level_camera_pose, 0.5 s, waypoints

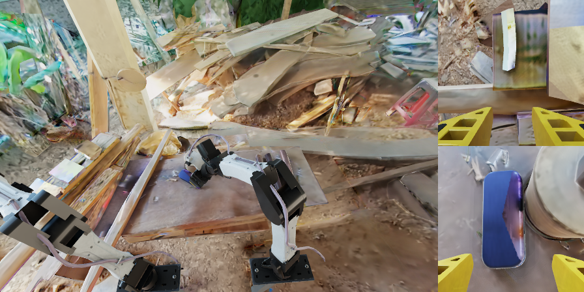R -94 751 478, -47 83 30, 52 -2 85, 64. L -665 635 284, -32 94 14, 40 0 92, 32. Camera 826, -1 76 65, 100 1 0
R476688370453583530552498585064 L334659321468594514540500592032

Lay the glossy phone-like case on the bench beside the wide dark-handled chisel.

R473690370452583528550500586064
